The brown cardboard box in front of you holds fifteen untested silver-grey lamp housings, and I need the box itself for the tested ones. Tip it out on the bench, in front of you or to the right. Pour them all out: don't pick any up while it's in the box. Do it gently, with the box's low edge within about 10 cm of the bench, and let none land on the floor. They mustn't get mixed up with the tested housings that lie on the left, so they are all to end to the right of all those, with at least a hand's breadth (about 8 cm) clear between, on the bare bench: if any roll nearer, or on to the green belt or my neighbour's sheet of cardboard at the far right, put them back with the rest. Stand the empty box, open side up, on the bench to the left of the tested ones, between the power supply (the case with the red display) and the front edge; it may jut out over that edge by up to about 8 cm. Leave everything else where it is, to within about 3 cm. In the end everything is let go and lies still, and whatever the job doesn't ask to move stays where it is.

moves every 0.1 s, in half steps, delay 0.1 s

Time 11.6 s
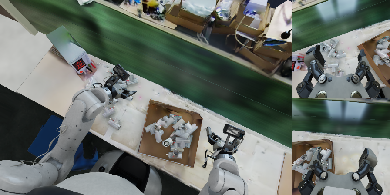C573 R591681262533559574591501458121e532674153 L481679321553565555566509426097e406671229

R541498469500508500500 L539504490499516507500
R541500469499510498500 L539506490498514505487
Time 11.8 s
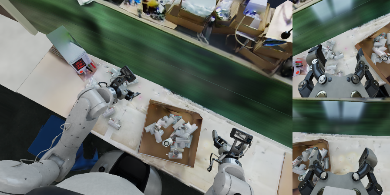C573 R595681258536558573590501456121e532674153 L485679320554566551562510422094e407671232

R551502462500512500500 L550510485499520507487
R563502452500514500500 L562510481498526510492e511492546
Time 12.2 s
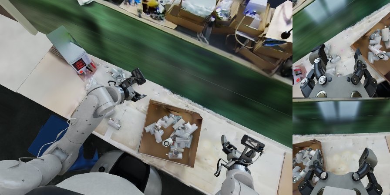C573 R604681252541558570586501449121e533674151 L494681317557570543550512414082e409670238

R551500462500512500500 L548512485499520507487
R565502451500514500500 L560512482498524510491
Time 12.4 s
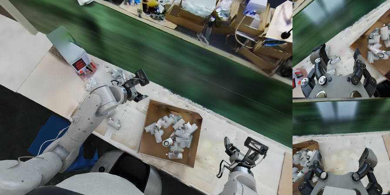C573 R608681249543558569584501446121e533674150 L497682316558571540545513412072e411669240

R541502469500508500500 L540506487499516507500
R541500469497510499500 L539508488498516505486
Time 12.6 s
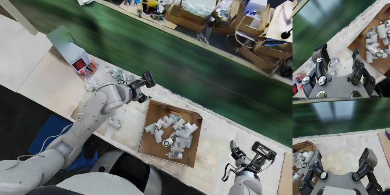C573 R613681245546558567582501443121e534673150 L502682315559573536539514409071e413668243

R551500462500512500500 L550514485499520507487e515486540
R564498453500514500500 L562514481498524510491e521482548
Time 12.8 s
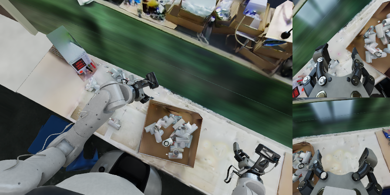C573 R619681241549558565579501439121e535673149 L508684313559575530530514406059e415667248

R541498469500508500500 L537508489501516506500
R542498471499510498500 L535510490501516506487
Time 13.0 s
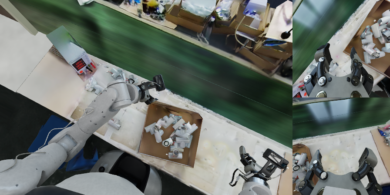C573 R623681238551558563578501437121e536673149 L512685312559576527524514404056e417666251

R551500462500512500500 L548516484500520509487
R564498453500514500500 L559516480498524510492
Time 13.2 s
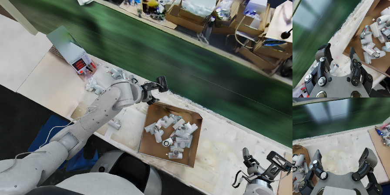C573 R627682235553559562575501434121e537673149 L515687310558578523519515403047e419665253

R542496471499510498500 L539510488498516505500e518482533
R542496471499510498500 L537512489498514505486e517480534
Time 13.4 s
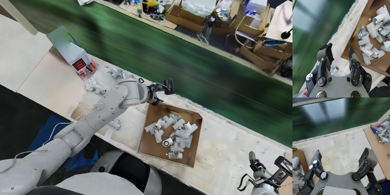C573 R632681231556559559572500431121e539672149 L521688309558579518511514402044e422662257

R552498461500512500500 L543520488500520509486
R565498451500514500500 L557522481498526510491
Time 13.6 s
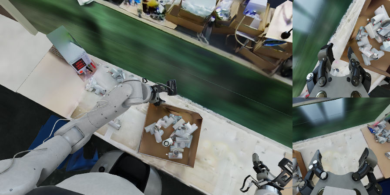C573 R638682226558559556569501428121e540672149 L526690307556582513503514401033e426660259

R542498471500508500500 L537512489498516505500
R515496490 L539516488499516507500
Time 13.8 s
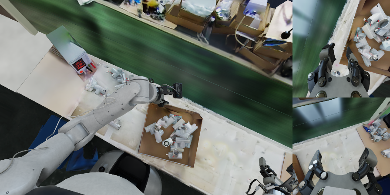C573 R641682224559559555568501426121e542672149 L529692306555583509497514401033e429658261

R503496501 L547526482500522509500
L552526479500522509500
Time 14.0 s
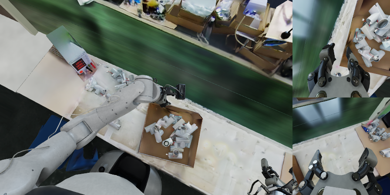C573 R641681224559559555568501426121e542672150 L534694304553584505488513402033e434656263

L529516491498512505500e522474523
L521516492498510505500e515476522
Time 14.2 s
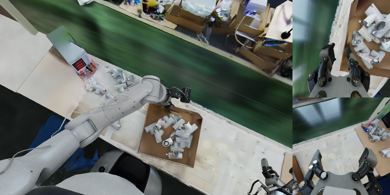C573 R641681224559559555568501426121e542672150 L537696303553585502485512402033e436654264

L518520496501512506500
L521522492500512504500
